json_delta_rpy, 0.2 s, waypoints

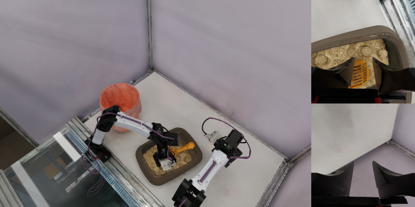R 406 -336 215, 47 -2 -88, 87 -19 46, 51. L 183 -87 94, -32 -52 -79, -85 53 0, 50. Camera -155 -346 1200, 44 42 -79, 69 -72 0

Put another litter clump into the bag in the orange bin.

{"right": {"position": {"x": 0.7, "y": 0.2, "z": 0.2}, "rotation": {"roll": 0.4, "pitch": 0.0, "yaw": 0.3}}, "left": {"position": {"x": -11.3, "y": -2.4, "z": -2.2}, "rotation": {"roll": -0.3, "pitch": 1.1, "yaw": -2.1}, "grip": 0.59}}
